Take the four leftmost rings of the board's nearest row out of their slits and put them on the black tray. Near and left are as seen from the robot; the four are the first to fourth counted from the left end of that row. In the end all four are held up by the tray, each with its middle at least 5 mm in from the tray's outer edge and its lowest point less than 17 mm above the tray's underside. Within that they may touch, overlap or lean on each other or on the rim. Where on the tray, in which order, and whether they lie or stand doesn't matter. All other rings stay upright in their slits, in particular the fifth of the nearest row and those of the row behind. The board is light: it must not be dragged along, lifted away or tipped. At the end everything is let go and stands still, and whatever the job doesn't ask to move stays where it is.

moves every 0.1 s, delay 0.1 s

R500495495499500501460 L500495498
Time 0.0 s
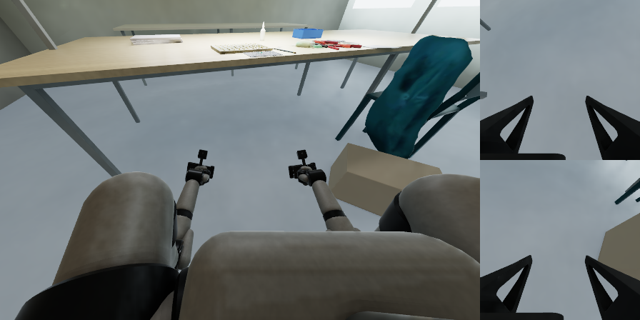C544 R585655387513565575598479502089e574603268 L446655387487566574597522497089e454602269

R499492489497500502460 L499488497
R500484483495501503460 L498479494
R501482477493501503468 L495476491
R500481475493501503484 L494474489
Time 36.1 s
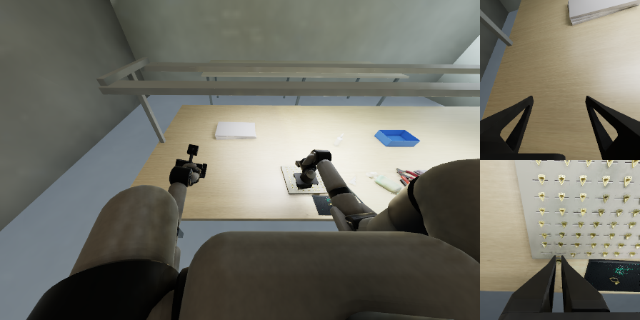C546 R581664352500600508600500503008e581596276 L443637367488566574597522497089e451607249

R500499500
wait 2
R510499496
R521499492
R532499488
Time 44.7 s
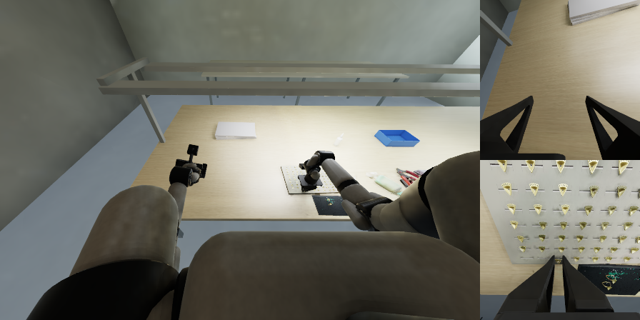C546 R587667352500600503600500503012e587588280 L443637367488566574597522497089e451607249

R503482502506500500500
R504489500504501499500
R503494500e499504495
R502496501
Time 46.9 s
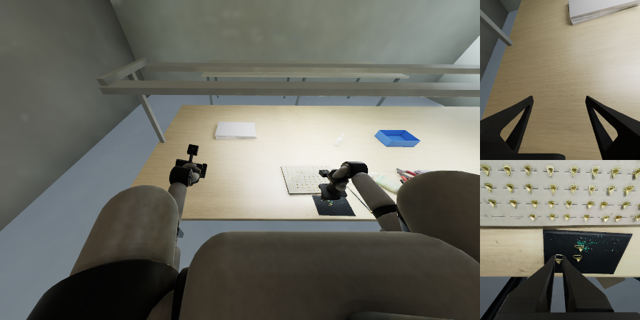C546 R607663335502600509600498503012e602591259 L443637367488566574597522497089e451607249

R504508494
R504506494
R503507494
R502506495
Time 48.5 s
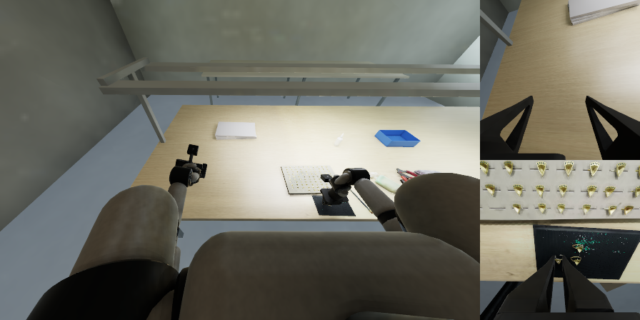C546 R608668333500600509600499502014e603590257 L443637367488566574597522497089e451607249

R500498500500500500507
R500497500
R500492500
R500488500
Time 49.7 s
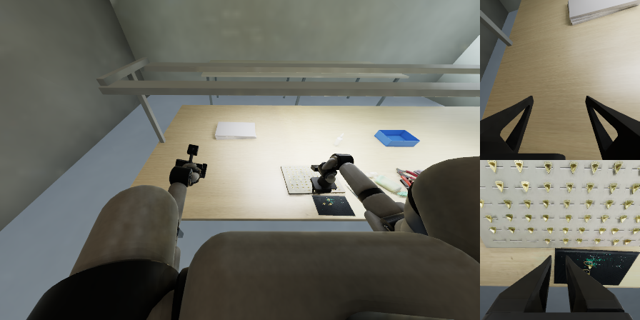C546 R600664346500600505600499502023e597587273 L443637367488566574597522497089e451607249

R491498511
R491499511
R492499510
R493498510500500500500
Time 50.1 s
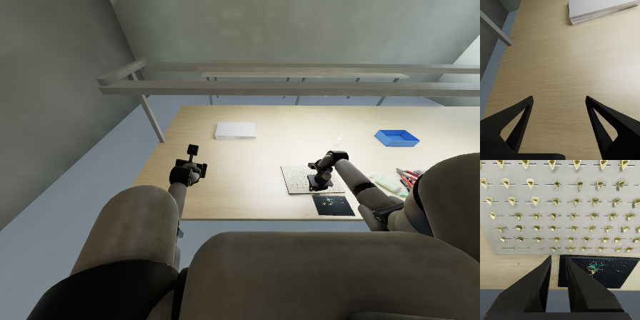C546 R597665350500600505600499502023e594585278 L443637367488566574597522497089e451607249

R494498507
R494501505498499501500
R497504503497499501500
R498502503
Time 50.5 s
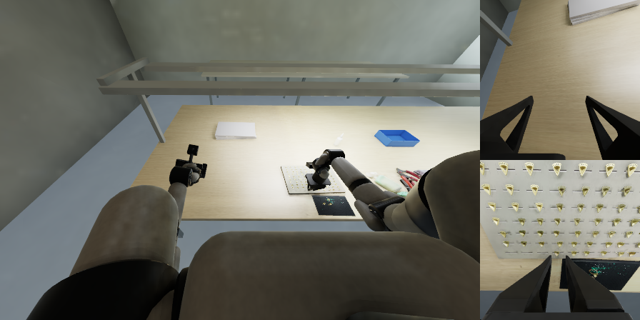C546 R596666350500600502600500503023e593584280 L443637367488566574597522497089e451607249

R498498505
R497498503e499495504
R496498502
R498498501
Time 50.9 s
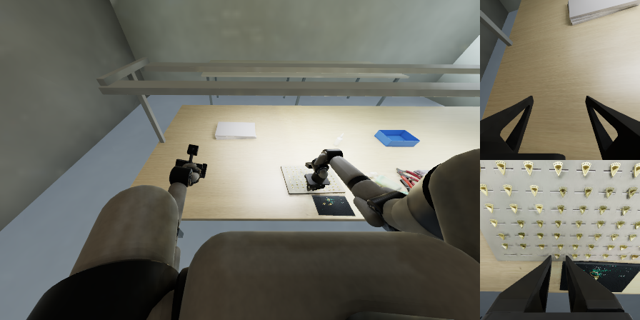C546 R595667351500600501600500503023e592582282 L443637367488566574597522497089e451607249

R501498501
hold
hold
hold
R499498501
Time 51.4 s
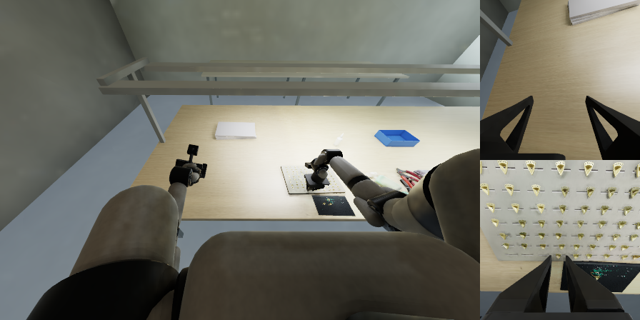C546 R595667351500600501600500503023e592582283 L443637367488566574597522497089e451607249

hold
hold
hold
hold
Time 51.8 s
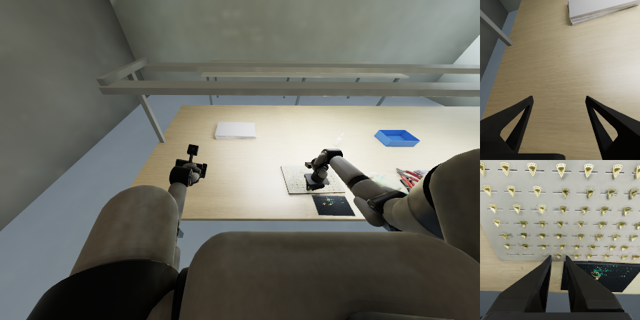C546 R595666351500600501600500503023e592581283 L443637367488566574597522497089e451607249

hold
R500502501
R500505502
R500507502
R497507501
R497506499
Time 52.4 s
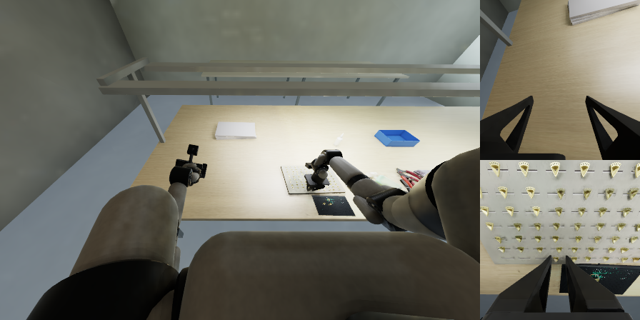C546 R596668352500600502600500502023e592581284 L443637367488566574597522497089e451607249

R497506496e499498501
R497505496e499497502
R497503497
R497502498
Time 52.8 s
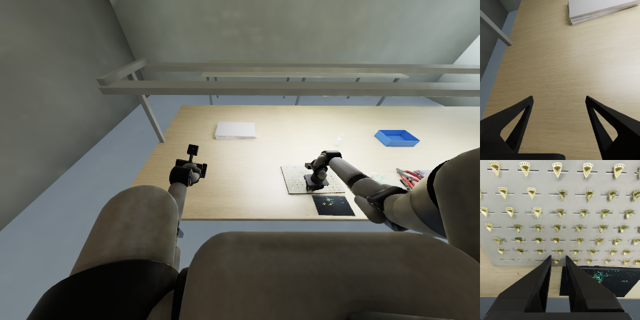C546 R596669352500600503600499503023e592580284 L443637367488566574597522497089e451607249

R497502498
R497502498499500500491
R497502498499500500491
R498502498499500500495
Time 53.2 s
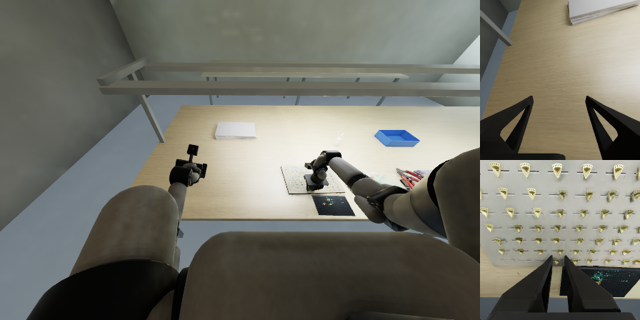C546 R596669352500600503600499503014e592580284 L443637367488566574597522497089e451607249

R499502497
R499501497
R499501498
R499501499499500500493
R499501499499500500493
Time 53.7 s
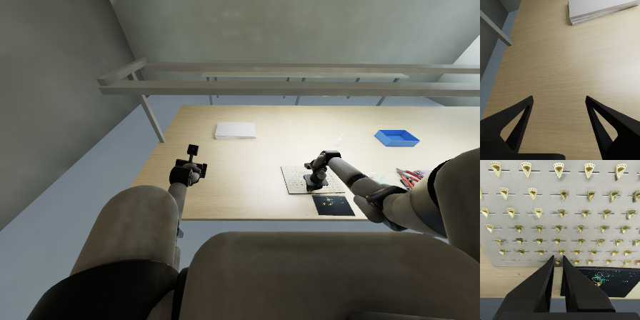C546 R595669352501600502600499503013e591580285 L443637367488566574597522497089e451607249

hold
hold
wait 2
R501496501
R502492503
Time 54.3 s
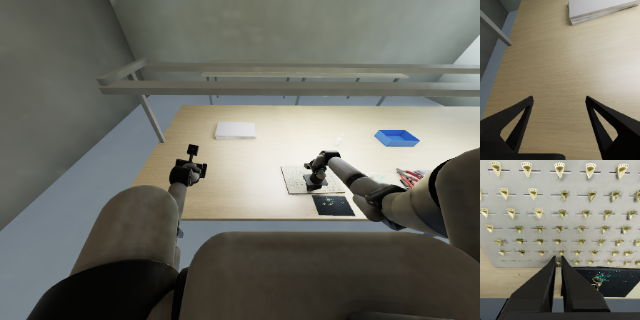C546 R595669352501600502600499503009e591580285 L443637367488566574597522497089e451607249

R502487503501500500500
R502483504503500500500
R503481504506500500500
R507479504507501499500
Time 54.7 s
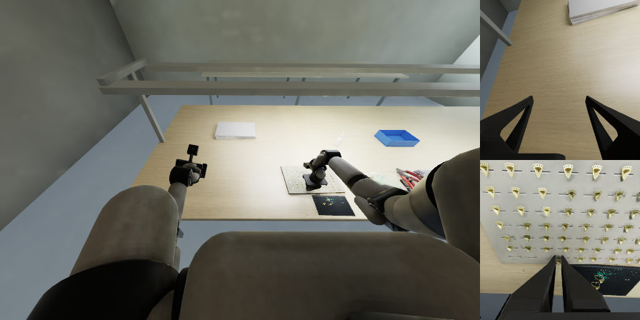C546 R593666352499600504600501504009e593581282 L443637367488566574597522497089e451607249

R508485503504501499500
R506492502
R505493504
R505492505
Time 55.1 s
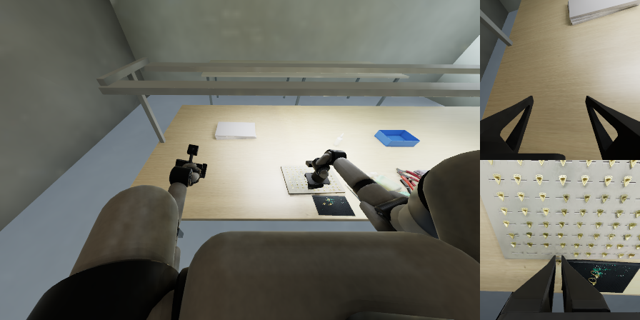C546 R594664352499600507600500503009e595583279 L443637367488566574597522497089e451607249

R504492505
R505492505
R502494504
R502495503
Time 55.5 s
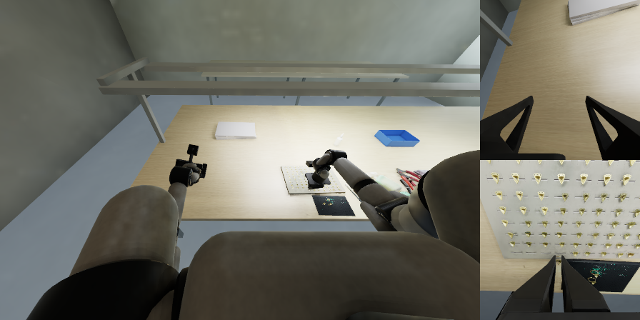C546 R595664352499600507600500503009e595583279 L443637367488566574597522497089e451607249

R501497502
R501497502
R501497502
R501498501
hold
R508498492
R515498484501500500500
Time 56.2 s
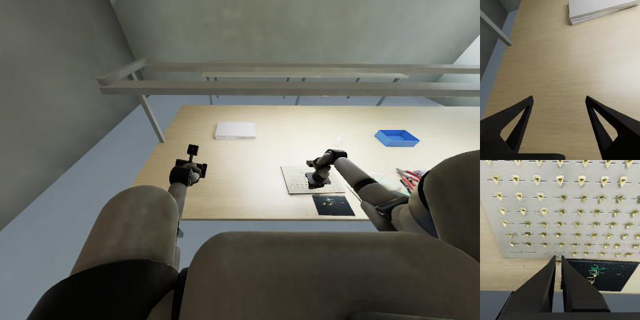C546 R595662352499600508600501503009e597583277 L443637367488566574597522497089e451607249

R523501477
R523508472
R518507476500500500500
R512503485
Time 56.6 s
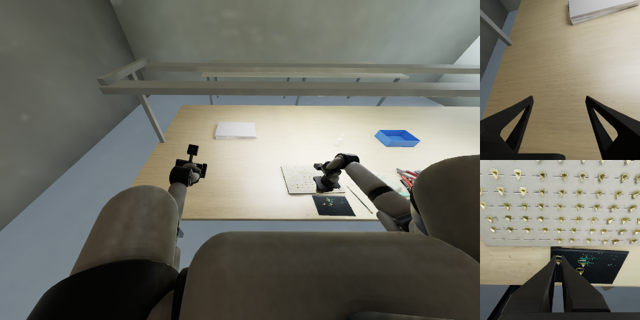C546 R604663343501600508600499503009e603583270 L443637367488566574597522497089e451607249

R507506490
R505509492
R504509493
R504508494
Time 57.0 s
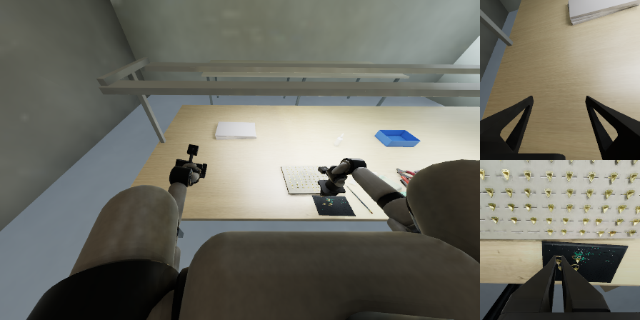C546 R607664341500600510600500503009e605583267 L443637367488566574597522497089e451607249

R504507495
R503507495e499504495
R502508496e497505497
R499510497
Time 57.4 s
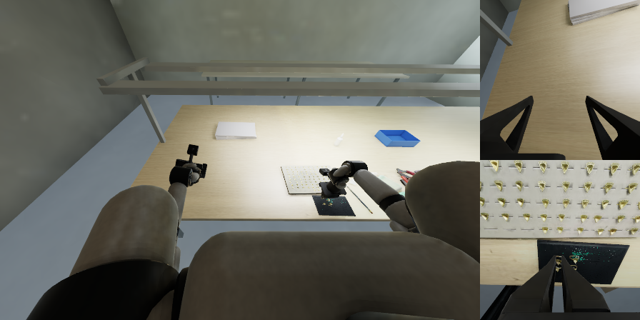C546 R609666340501599510600499503009e606583266 L443637367488566574597522497089e451607249

R496508499
R499505499
R498503500
R497502500
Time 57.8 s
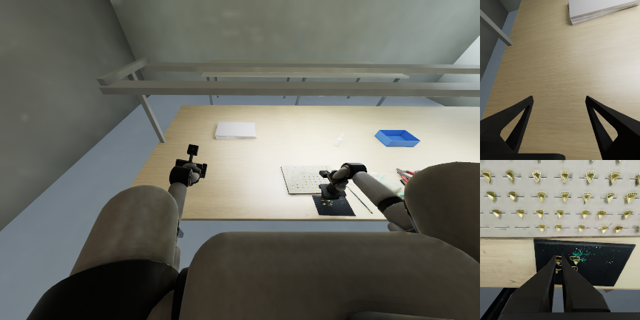C546 R609668339500600509600500503009e605584265 L443637367488566574597522497089e451607249

R497502500
R498501500
hold
hold
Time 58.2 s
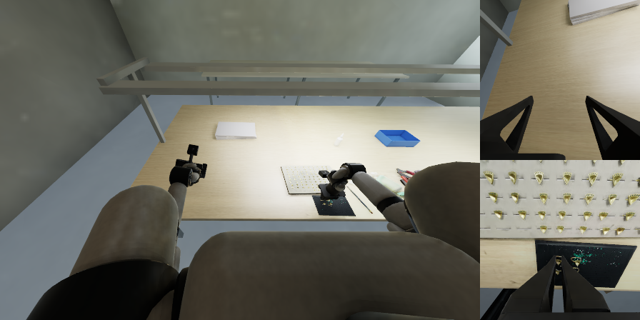C546 R608668339500600510600500503009e605584265 L443637367488566574597522497089e451607249

hold
R500499500500500500514
R500499500500500500514
R500498500500500500509
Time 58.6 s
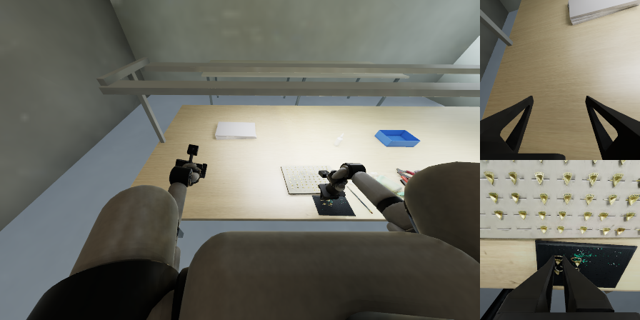C546 R608668339500600510600500503021e605584265 L443637367488566574597522497089e451607249

R500497500
R501492500
R501488500
R501482499504500500540
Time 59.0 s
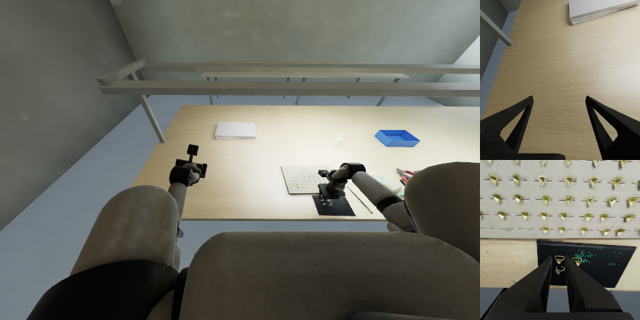C546 R608667340500599510600500504021e605584264 L443637367488566574597522497089e451607249

R503479497508501500540
R503474493513501500540
R502472491515500500534
R500478490511500499522
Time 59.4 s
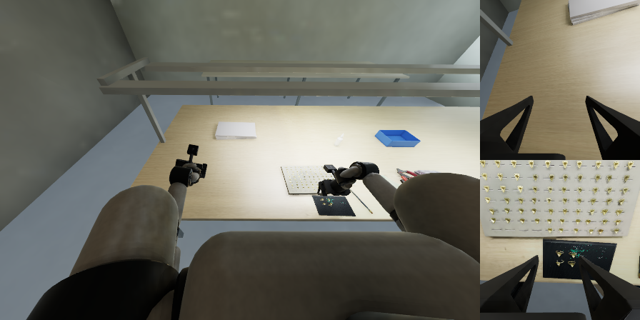C546 R608656341499597526600500503074e608586255 L443637367488566574597522497089e451607249

R500487490507500500509e495512474
R500493495504500500500e493510486
R499500496
R498503496
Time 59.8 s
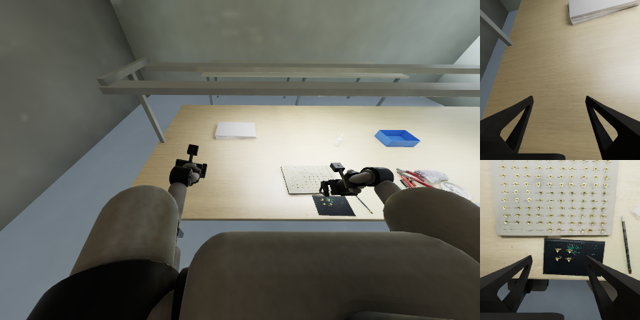C546 R608651339500593537600499503089e608589245 L443637367488566574597522496089e451607249

hold
R501499499
R502498500
hold
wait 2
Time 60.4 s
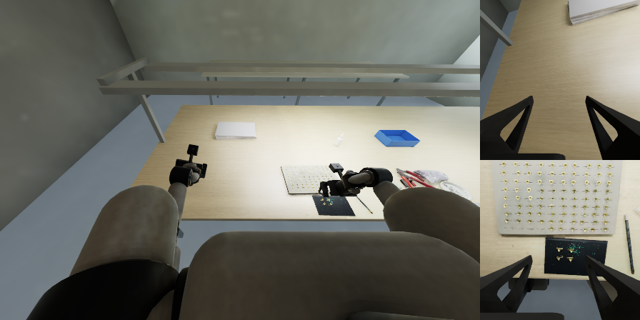C546 R608651339499593536600500503089e608589245 L443637367488566574597522497089e451607249

hold
hold
hold
hold
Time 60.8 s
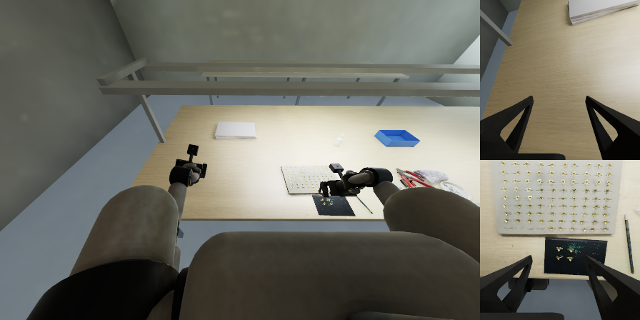C546 R608651339499593536600500503089e608589245 L443637367488566574597522497089e451607249

hold
hold
hold
hold
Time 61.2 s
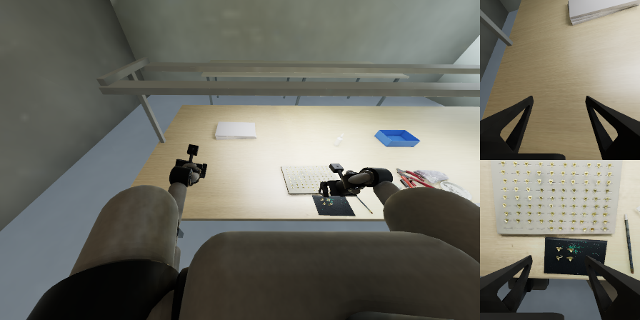C546 R608651339499593536600500503089e608589245 L443637367488566574597522497089e451607249

hold
hold
hold
hold
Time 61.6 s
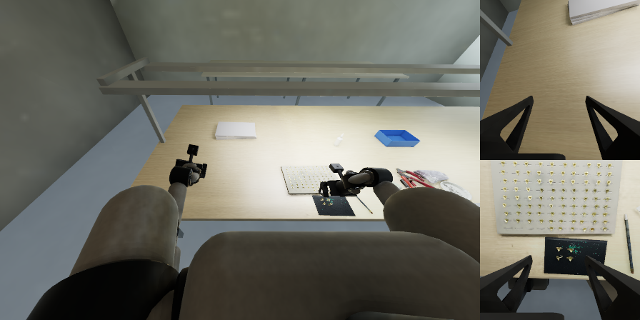C546 R608651339499593536600500503089e608589245 L443637367488566574597522497089e451607249

done
